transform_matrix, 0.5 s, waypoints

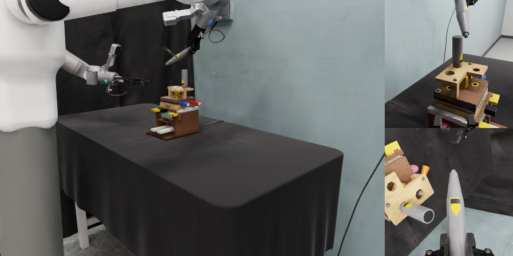R 579 11 332, 10 71 -69, 28 65 71, 23. L 489 206 194, 51 -85 -9, -86 -52 3, 31. Camera -209 -975 360, 61 75 -26, 77 -63 -1
right matrix: -0.955 0.276 0.105 0.579 0.266 0.648 0.714 0.011 0.129 0.709 -0.693 0.332; gripper: 0.023
left matrix: 0.075 -0.856 0.511 0.489 -0.062 -0.516 -0.854 0.206 0.995 0.032 -0.092 0.194; gripper: 0.031

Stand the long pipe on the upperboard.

right matrix: -0.946 0.002 0.325 0.583 0.120 0.931 0.344 0.058 -0.302 0.364 -0.881 0.341; gripper: 0.000
left matrix: 0.074 -0.857 0.510 0.489 -0.062 -0.515 -0.855 0.207 0.995 0.032 -0.091 0.193; gripper: 0.032
